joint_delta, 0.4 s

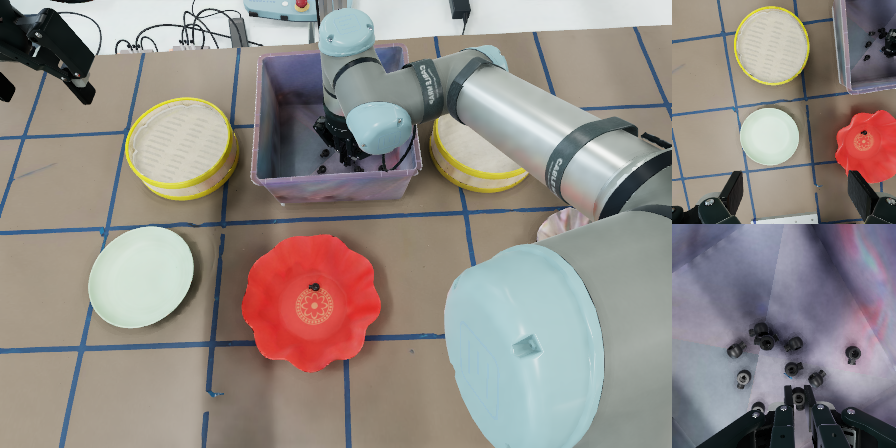R joints 108 -48 75 -119 -90 47, 661 -19 54, 0 0 -100, -50 -87 -1, 14. L joints -83 -93 -74 -103 90 14, 517 304 428, 0 0 -100, -12 -99 0, 89. Camera 187 -18 791, 41 3 -91, -3 -100 -5

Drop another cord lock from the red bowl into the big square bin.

R499502501497500499486 L500500500500500500501
